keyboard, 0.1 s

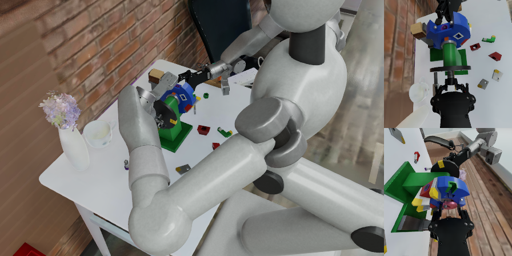R -54 823 972, -85 4 -53, -8 -100 4, 48. L -131 828 795, 6 83 56, 86 25 -45, 22. Camera 983, 0 73 68, 100 0 0

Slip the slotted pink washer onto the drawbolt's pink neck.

R> d2 f1 s1 x42 L> x22
